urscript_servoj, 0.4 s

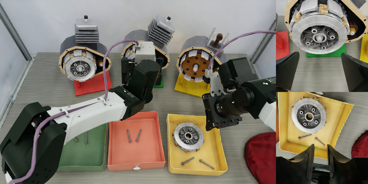R joints 13 84 74 -58 0 1, 295 -232 163, 37 8 -93, 22 -98 0, 23. L joints -43 121 91 13 -42 -11, 506 -6 176, 97 1 -24, 1 -100 -1, 85. Camera 4 0 709, 60 1 -80, 2 -100 0
servoj([0.2314, 1.4605, 1.2916, -1.0099, 0.0011, 0.0210]) # right
rq_move(191) # right
servoj([-0.7465, 2.1193, 1.5853, 0.2199, -0.7262, -0.1945]) # left
rq_move(23) # left

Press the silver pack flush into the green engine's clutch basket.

servoj([0.2314, 1.4598, 1.2919, -1.0131, 0.0011, 0.0194]) # right
rq_move(193) # right
servoj([-0.7399, 2.1328, 1.6166, 0.2412, -0.7317, -0.1797]) # left
rq_move(21) # left
